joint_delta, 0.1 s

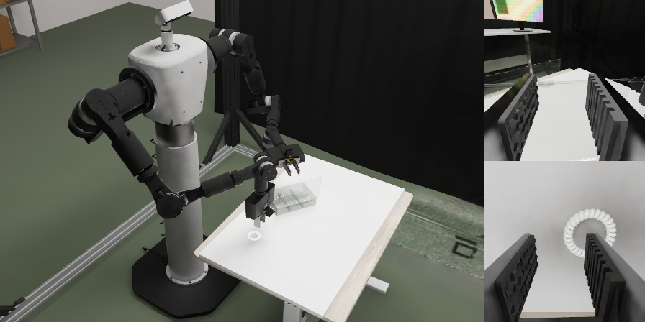R joints -44 88 40 -76 36 106 49, 480 -98 60, 0 0 -100, 0 -100 0, 30. L joints -92 -66 152 -110 69 23 -83, 507 102 186, 75 -66 -6, -66 -75 1, 31. Camera 1209 -1303 1300, -46 68 -56, 83 56 0

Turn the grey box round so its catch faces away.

R500503500502498499502501 L499502504500495504501499
